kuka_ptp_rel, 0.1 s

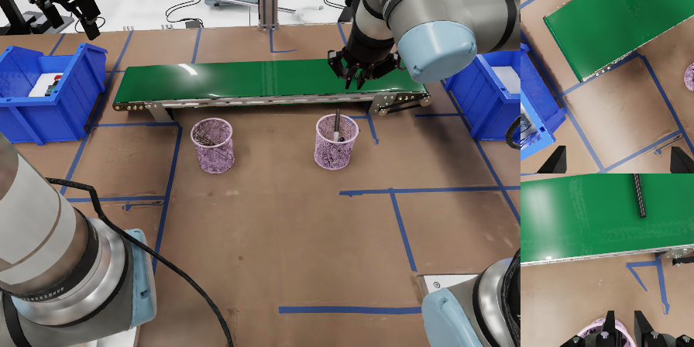R joints 102 -93 127 -147 -95 16, 464 -164 174, 36 0 -93, -9 -100 -3, 19. L joints -74 -84 -104 -80 88 45, 477 360 293, 4 -3 -100, -49 -87 0, 89. Camera -123 23 614, 63 1 -78, -1 -100 -3

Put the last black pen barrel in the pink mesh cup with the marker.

R: PTP_REL {A1 -0.10, A2 -0.01, A3 -0.03, A4 0.15, A5 0.18, A6 0.00}
R: GRIP(18.7)
